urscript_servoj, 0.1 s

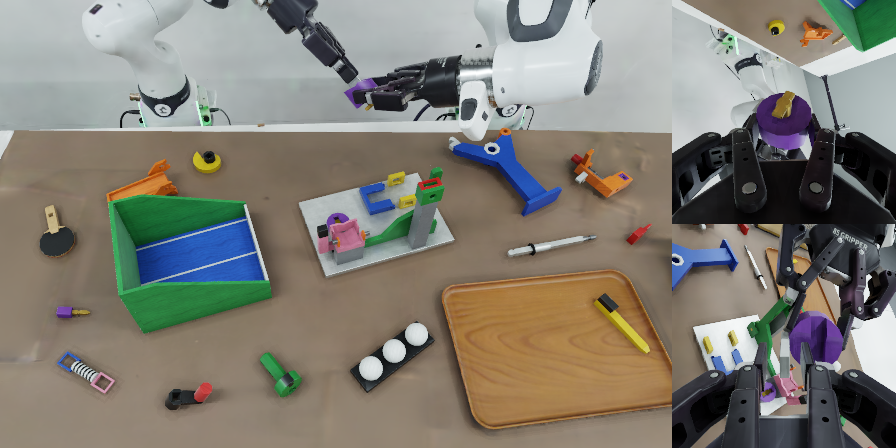R joints 49 -35 5 -159 6 181 -41, 304 8 313, 49 66 -56, 84 -18 52, 30. L joints -41 -15 11 -130 -66 103 -52, 348 34 314, -35 -84 -41, 86 -46 23, 50. Camera 1030 -45 896, -58 3 -82, 2 100 2
servoj([0.8535, -0.6061, 0.0907, -2.7676, 0.0983, 3.1508, -0.7223]) # right
rq_move(167) # right
servoj([-0.7147, -0.2539, 0.1954, -2.2714, -1.1578, 1.7891, -0.9096]) # left
rq_move(111) # left

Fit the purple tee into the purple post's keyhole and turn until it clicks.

servoj([0.8475, -0.6058, 0.0951, -2.7705, 0.0959, 3.1580, -0.7240]) # right
rq_move(255) # right
servoj([-0.7147, -0.2518, 0.1957, -2.2681, -1.1574, 1.7880, -0.9104]) # left
rq_move(227) # left
